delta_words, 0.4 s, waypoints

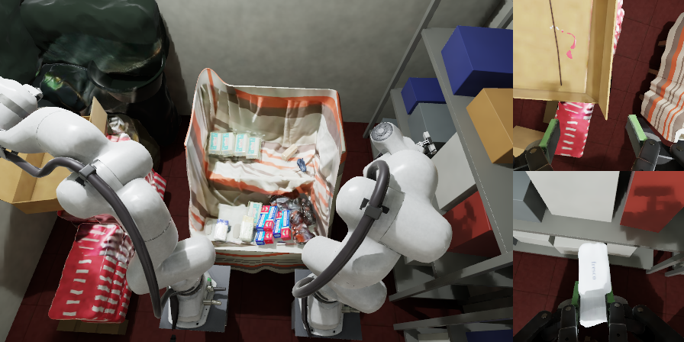R 603 996 611, 62 77 11, 15 3 -99, 29. L -752 867 652, -2 99 13, 97 -1 25, 80. Camera 1240, 0 86 51, 100 0 0

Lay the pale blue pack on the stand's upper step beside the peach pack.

R left 131 up 126 away 14 tipnear 2 ccw 5 tipleft 1 close 29 L right 5 down 2 away 1 tipaway 1 tipleft 1 close 1
